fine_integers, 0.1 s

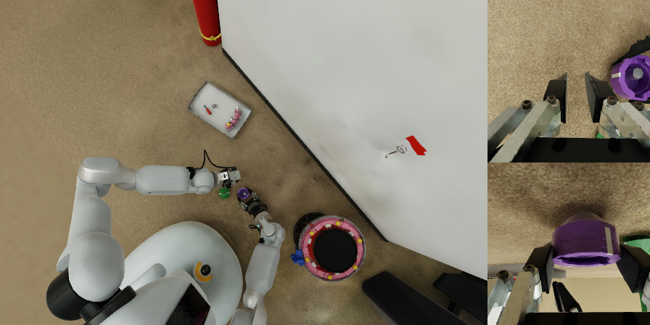R 328 110 25, 4 75 -67, -100 5 0, 58. L 361 180 68, 39 -28 -88, -46 -88 8, 22. Camera 382 164 1267, 4 5 -100, 76 -65 0
32826,11014,2477,-16701,17599,7485,5797,36122,18046,6781,27986,-6556,6737,2206

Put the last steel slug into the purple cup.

32821,11025,2387,-16796,17703,7356,4506,37414,21366,6799,28865,-4373,6445,2766
